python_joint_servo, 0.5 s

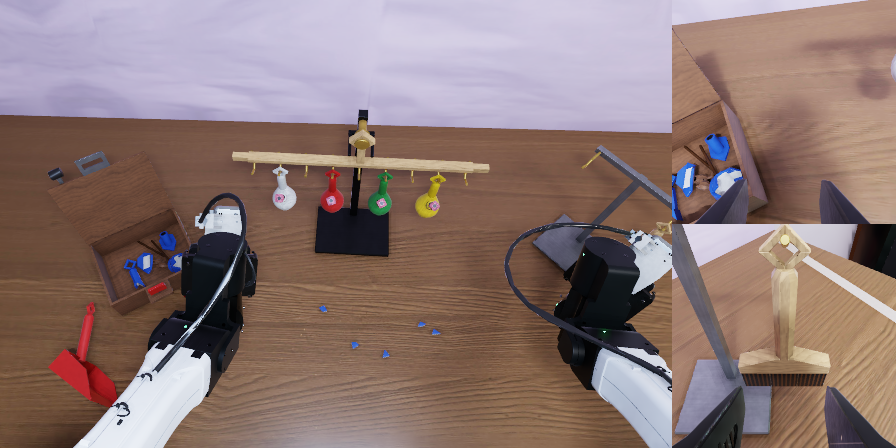R joints -5 85 39 15 41 20, 373 -390 174, 59 -70 -39, -76 -65 2, 38. L joints -13 82 41 4 -22 0, 394 231 161, 80 21 -56, 10 -97 -22, 37. Camera 66 59 849, 47 -1 -88, 1 -100 2
right.servo_j([-0.087, 1.480, 0.680, 0.258, 0.715, 0.355])
right.gripper.move(0.038)
left.servo_j([-0.229, 1.431, 0.710, 0.069, -0.382, -0.001])
left.gripper.move(0.037)

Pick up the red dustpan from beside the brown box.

right.servo_j([-0.087, 1.481, 0.681, 0.258, 0.715, 0.355])
left.servo_j([-0.115, 1.453, 0.863, -0.428, -0.528, 0.047])
left.gripper.move(0.038)
